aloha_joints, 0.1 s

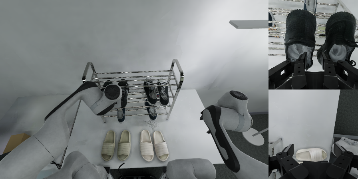R joints 2 -56 -26 -148 -20 94 27, 241 -459 383, 0 2 -100, -99 -11 0, 85. L joints -40 -36 9 -139 38 126 80, 446 139 476, 60 12 -79, -14 99 5, 30. Camera -81 -4 1135, 65 1 -76, -1 -100 -2
[-0.690, -0.634, 0.153, -2.423, 0.663, 2.205, 1.393, 0.36, 0.037, -0.983, -0.454, -2.582, -0.349, 1.638, 0.476, 0.99]

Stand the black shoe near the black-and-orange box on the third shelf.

[-0.704, -0.681, 0.123, -2.397, 0.625, 2.118, 1.415, 0.36, 0.037, -0.983, -0.454, -2.582, -0.349, 1.638, 0.476, 1.00]
